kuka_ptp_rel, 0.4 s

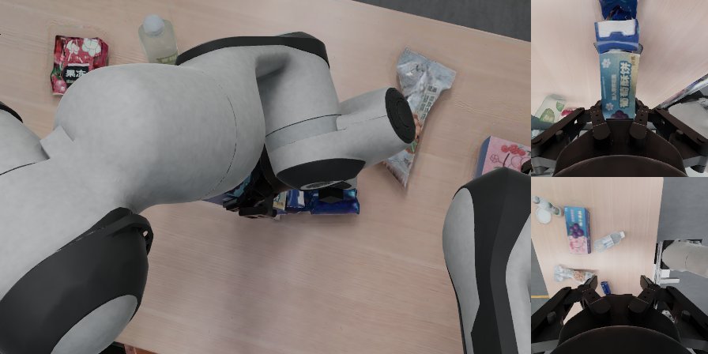R joints 0 -40 -1 -153 1 112 45, 330 -253 317, -2 2 -100, -100 3 2, 85. L joints -16 18 -19 -130 32 111 -24, 377 100 102, -17 61 -78, -97 -23 3, 54. Camera 92 -21 1066, 30 8 -95, 24 -97 0

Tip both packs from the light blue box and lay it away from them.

L: PTP_REL {A1 1.78, A2 -5.42, A3 0.84, A4 -4.20, A5 -0.47, A6 0.80, A7 3.35}
